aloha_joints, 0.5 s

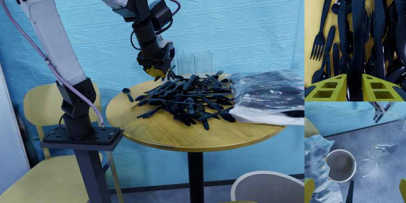R joints -13 76 99 -83 -6 -12, 276 -374 313, 50 0 -87, 1 -100 1, 94. L joints -35 81 51 -37 -8 -18, 272 170 85, 40 -10 -91, -26 -96 -1, 15. Camera -416 -4 283, 88 27 -38, 25 -96 -12
[-0.615, 1.422, 0.887, -0.644, -0.141, -0.312, 0.16, -0.234, 1.334, 1.723, -1.453, -0.110, -0.211, 1.00]

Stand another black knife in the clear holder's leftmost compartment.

[-0.614, 1.393, 0.949, -0.683, -0.143, -0.311, 0.12, -0.234, 1.334, 1.723, -1.453, -0.110, -0.211, 1.00]
